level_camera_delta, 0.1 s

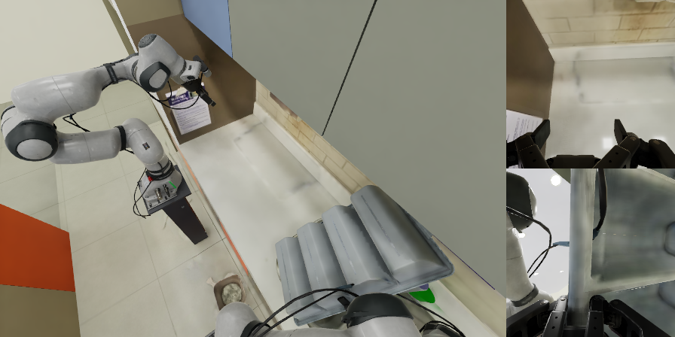R 261 706 32, -71 -50 50, 28 46 84, 22. L -204 616 826, 43 86 27, 51 2 -86, 89. Camera 1009, 0 82 57, 100 0 0

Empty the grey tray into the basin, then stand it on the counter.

R492494500500502490478
